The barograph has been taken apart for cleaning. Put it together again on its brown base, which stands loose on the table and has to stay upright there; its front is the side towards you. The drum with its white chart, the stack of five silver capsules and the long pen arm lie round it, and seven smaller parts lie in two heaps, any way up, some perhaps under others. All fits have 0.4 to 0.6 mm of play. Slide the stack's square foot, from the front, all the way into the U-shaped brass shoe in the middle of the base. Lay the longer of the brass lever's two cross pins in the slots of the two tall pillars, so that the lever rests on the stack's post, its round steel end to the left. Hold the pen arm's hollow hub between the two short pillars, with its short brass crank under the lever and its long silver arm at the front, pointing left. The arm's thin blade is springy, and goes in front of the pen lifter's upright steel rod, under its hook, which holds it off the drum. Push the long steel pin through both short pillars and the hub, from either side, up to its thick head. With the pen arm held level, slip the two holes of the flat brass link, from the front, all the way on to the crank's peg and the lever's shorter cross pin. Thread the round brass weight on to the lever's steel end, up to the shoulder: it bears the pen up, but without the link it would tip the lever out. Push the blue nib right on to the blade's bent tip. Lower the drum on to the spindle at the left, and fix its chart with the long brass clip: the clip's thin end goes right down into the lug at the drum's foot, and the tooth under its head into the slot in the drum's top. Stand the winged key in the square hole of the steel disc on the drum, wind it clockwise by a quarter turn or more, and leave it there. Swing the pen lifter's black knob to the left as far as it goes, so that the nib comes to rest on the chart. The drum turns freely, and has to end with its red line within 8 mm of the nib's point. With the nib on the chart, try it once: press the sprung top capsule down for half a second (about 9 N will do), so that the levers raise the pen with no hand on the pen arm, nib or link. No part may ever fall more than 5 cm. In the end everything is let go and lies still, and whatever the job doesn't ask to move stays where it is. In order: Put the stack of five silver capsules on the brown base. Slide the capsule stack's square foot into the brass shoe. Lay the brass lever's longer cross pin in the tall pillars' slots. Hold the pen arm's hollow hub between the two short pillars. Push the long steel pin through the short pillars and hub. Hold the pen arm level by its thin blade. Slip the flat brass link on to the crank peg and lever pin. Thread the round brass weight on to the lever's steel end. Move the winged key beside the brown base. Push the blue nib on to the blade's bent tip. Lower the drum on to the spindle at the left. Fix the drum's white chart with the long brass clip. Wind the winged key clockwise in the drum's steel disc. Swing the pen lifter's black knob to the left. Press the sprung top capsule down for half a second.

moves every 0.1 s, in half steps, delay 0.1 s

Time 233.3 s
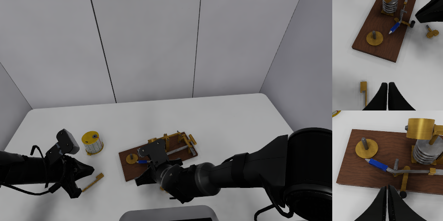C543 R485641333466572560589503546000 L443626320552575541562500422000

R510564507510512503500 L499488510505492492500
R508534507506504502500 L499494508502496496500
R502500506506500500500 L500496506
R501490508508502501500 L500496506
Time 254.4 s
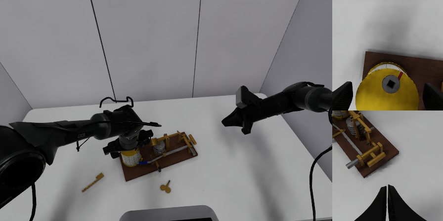C543 R546623363431569521530500595000 L464642350484594530589501545080

hold
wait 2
L505480492
L511456485
L497432482496506500496
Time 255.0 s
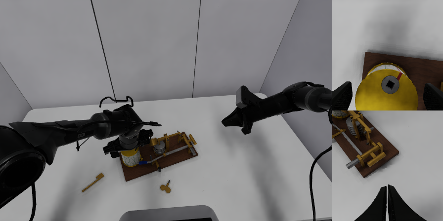C543 R546623363431569521530500595000 L464641350484594530589501545080

L488416479494514502500
L464444475481538509483
L444474472473556514485
L438500475471570514479
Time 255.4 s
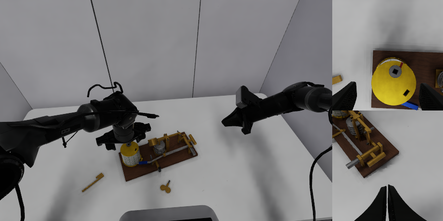C543 R546623363431569521530500595000 L461631347486595527594505533067

L442512476471578510485
L448520472473580506482
L452526468474580502488
L455532465476582498492
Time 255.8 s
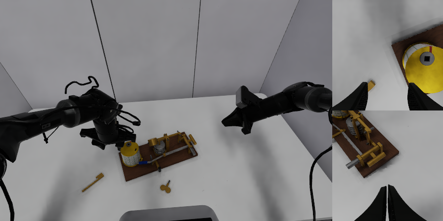C543 R546623363431569521530500595000 L452632344488598517599513495044

L458538465478582496500
L461552461480580493500
L461566459481578491500
L474564470486558493500
